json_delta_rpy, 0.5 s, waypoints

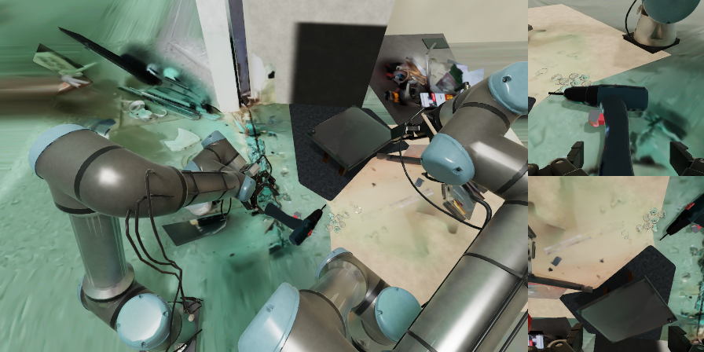R 369 -367 433, 48 -1 -88, 1 100 -1, 87. L 384 -11 85, -46 -61 -64, -80 60 0, 88. Camera -103 12 963, 57 0 -82, -2 -100 -1

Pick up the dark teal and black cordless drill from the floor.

{"left": {"position": {"x": -6.0, "y": -16.8, "z": -20.1}, "rotation": {"roll": 0.0, "pitch": 0.1, "yaw": 0.0}}}
